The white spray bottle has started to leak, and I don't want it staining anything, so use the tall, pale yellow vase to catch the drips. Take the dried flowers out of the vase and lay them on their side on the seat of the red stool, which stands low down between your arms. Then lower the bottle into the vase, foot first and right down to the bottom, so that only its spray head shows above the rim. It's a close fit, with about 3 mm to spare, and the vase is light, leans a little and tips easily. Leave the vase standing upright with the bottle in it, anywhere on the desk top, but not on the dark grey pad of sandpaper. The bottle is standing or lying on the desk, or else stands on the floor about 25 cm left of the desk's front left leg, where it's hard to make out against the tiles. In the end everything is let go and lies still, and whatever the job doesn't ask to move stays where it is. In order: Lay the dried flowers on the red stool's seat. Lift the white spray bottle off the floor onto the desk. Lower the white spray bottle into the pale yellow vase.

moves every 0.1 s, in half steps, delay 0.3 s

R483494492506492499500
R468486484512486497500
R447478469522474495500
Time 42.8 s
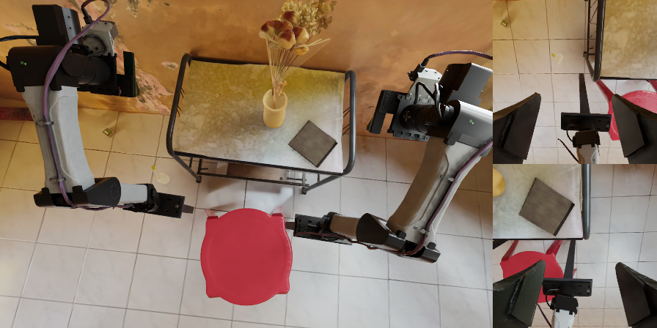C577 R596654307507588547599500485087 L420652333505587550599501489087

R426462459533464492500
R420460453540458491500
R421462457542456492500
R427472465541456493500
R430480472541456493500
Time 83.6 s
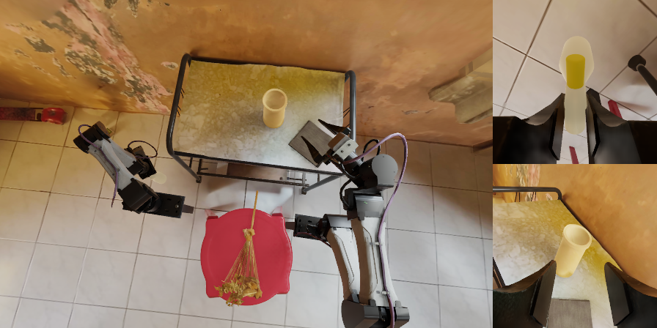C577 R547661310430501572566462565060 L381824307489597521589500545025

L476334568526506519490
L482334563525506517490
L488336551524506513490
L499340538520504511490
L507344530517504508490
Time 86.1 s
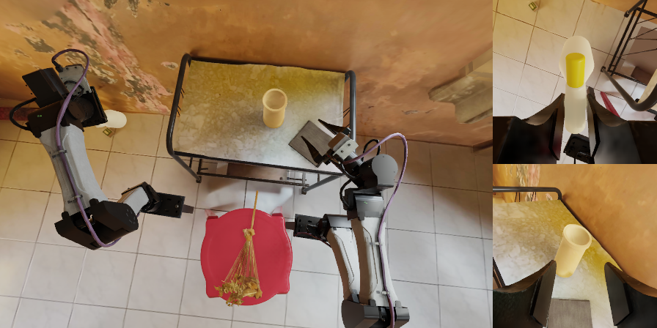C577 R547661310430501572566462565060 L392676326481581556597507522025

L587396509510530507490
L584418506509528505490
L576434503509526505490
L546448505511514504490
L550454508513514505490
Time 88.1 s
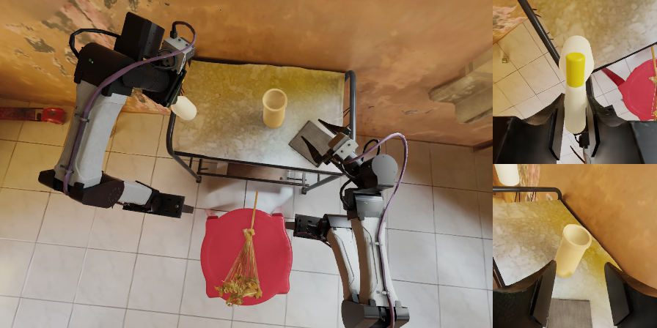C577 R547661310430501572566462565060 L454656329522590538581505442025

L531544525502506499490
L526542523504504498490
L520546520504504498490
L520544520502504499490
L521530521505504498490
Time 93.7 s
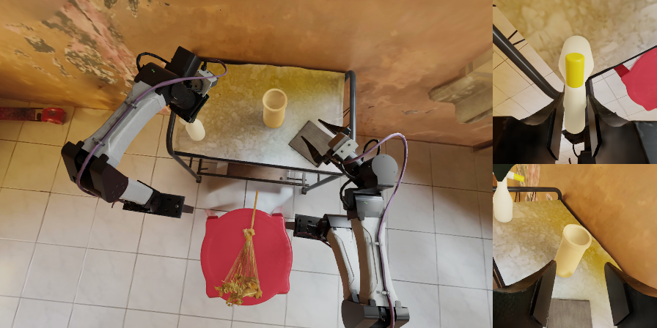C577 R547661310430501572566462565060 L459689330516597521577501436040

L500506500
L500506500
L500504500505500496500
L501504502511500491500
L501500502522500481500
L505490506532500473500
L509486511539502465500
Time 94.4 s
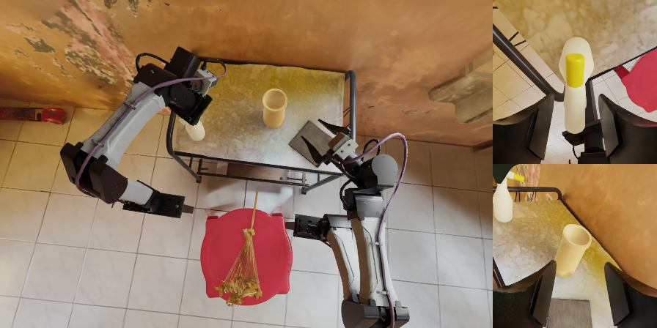C577 R547661310430501572566462565060 L459690330516596522577501436054

L514484520542502461500
L514484527544500461500
L518482529544500461500
L520478530545502460500
L520474530545502460500
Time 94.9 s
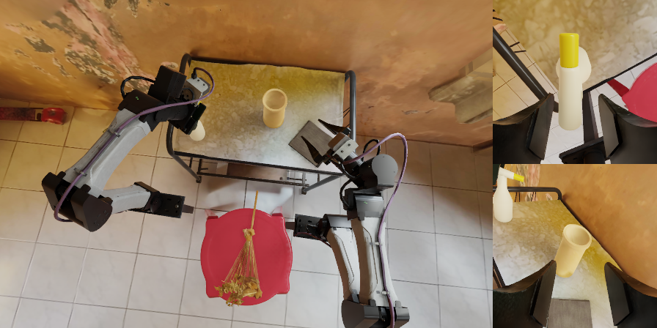C577 R547661310430501572566462565060 L458691327530587538577501436054

L520470530547502459500
L518468531547502459500
L518466531547502459500
L520462530546502457500
L519458529542502461500
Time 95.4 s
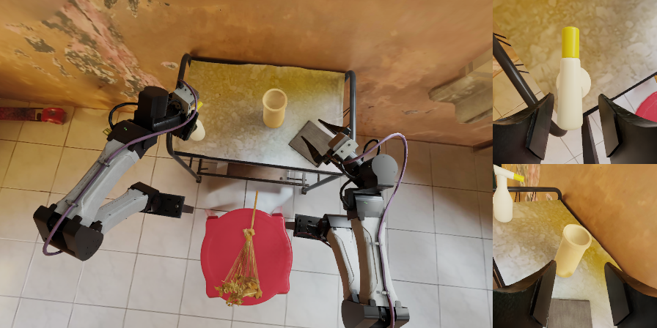C577 R547661310430501572566462565060 L458692327546568557577501436054

L519456527537502466500
L518454525528500474500
L514460520520500480500
L510464517513500485500
L508474512509500487500
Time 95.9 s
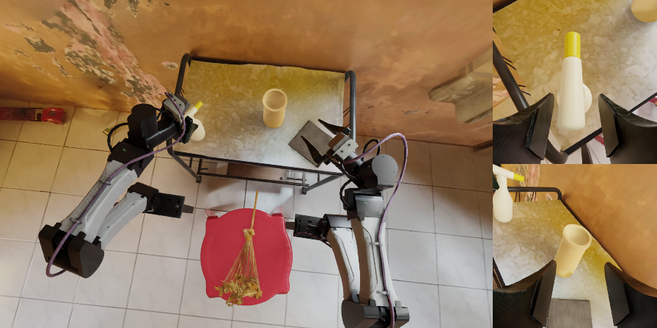C577 R547661310430501572566462565060 L459692329556546569577501436054

L507480510506500489500
L504482509505500491500
L503484507503500492500
L502490505
L502494504
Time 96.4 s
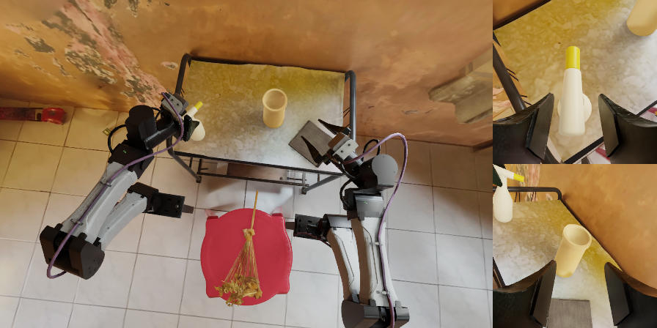C577 R547661310430501572566462565060 L460689330559539571577501436054

hold
hold
hold
hold
L496500500
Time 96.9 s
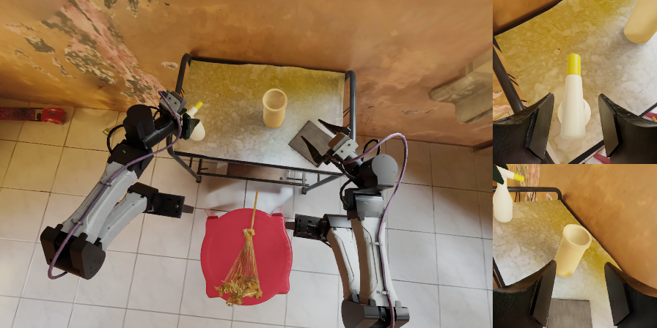C577 R547661310430501572566462565060 L460687331560536571577499436054

L490498498501498502500
L492498497
L494498496
L496500495
L498500495
L498500495
L498502495
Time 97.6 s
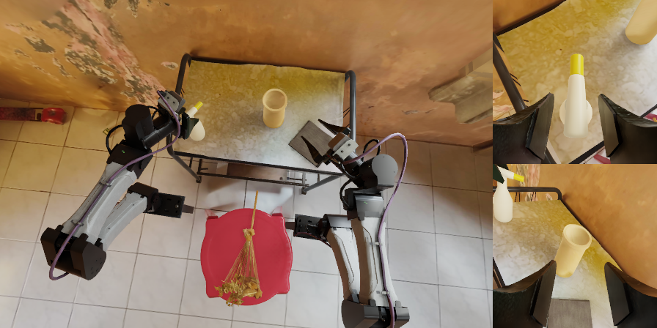C577 R547661310430501572566462565060 L460686331559536572577499437054

L498502495
L498504496
L498506496
L499504498
hold
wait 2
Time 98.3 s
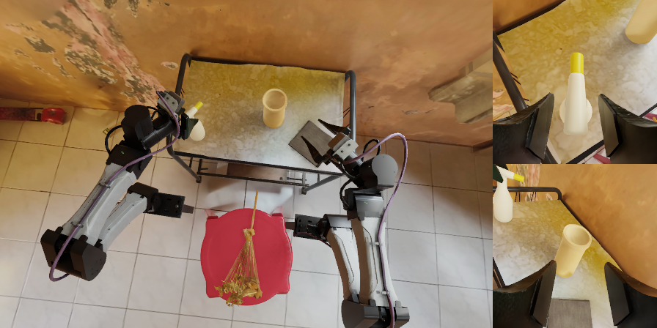C577 R547661310430501572566462565060 L459686331559536572577499437054

hold
hold
L501498502500500500460
L501498502500500500460
L501498502500500500461
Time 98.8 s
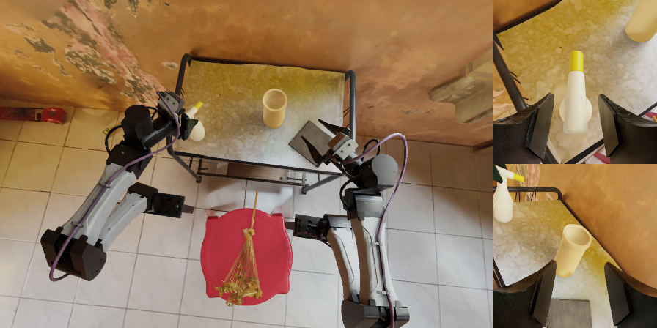C577 R547661310430501572566462565060 L459687331559537572577500437054

L501498502500500500476
L501498502500500500476
L501498502499500498476
hold
hold
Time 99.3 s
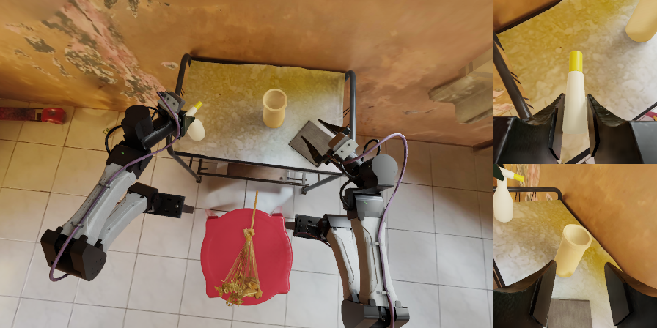C577 R547661310430501572566462565060 L459687331559537572577500436025

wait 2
L503470501
L506442499
L526404499501506497490
L547370501504512494490
L569358502505518491490
L580364497502518490490
L588380491498520490490
L590390490494520492490
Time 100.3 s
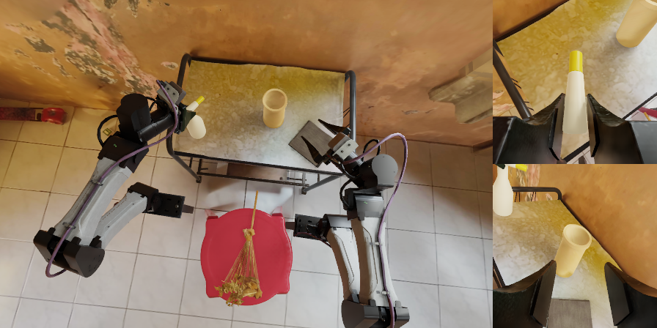C577 R547661310430501572566462565060 L463674331562539568574499433025

L593392493496516491490
L596392494498514490490
L602398498500512489490
L605400505500508491490
L595418516502502490490
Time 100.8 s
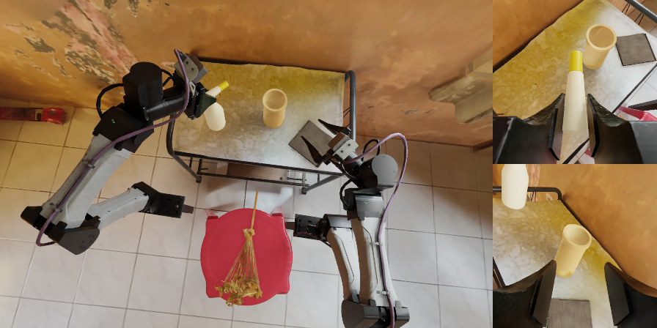C577 R547661310430501572566462565060 L483651330574538555561494421025

L584432521505498491490
L572442524505494491490
L549454522505492491490
L553454529507490490490
L558456537508488490490
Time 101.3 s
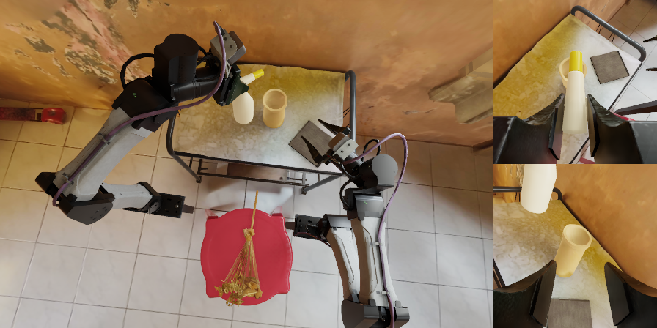C577 R547661310430501572566462565060 L504637331580537547553492415025

L574450548512488488490
L558458537512490488490
L547470540512486488490
L539474544513484485490
L544468548517484484490
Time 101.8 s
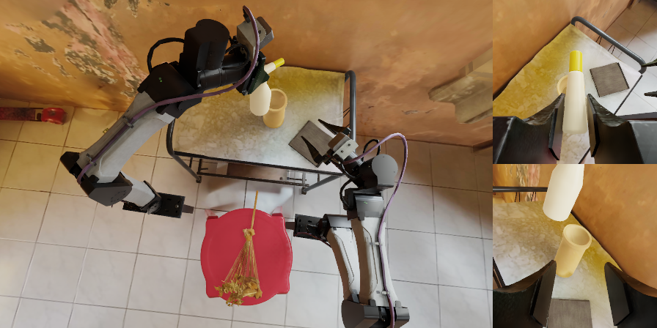C577 R547661310430501572566462565060 L516635337579537548554493416025

L546464547518486481490
L540454541517488479490
L529452531517490479490
L524450524517492479490
L520454520517492479490
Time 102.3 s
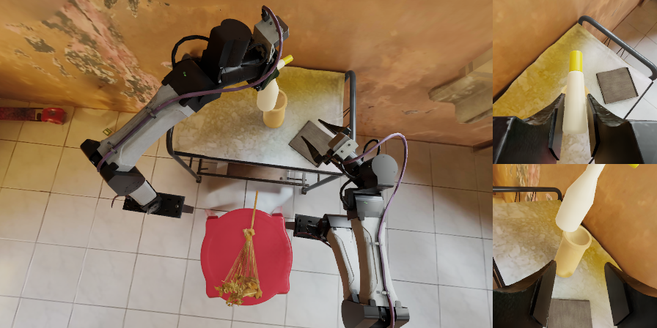C577 R547661310430501572566462565060 L522641343575540552559495419025

L521464517515494480490
L520474515513494481490
L519484513512494483490
L517480512512494483490
L516468510512494483490
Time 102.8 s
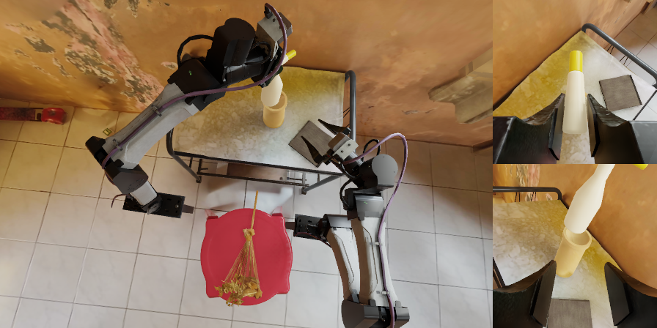C577 R547661310430501572566462565060 L524640346575537555560496420025

L513458509513494481490
L512456508513494481490
L511458506512494483490
L511458504510494484490
L509458505510496484490
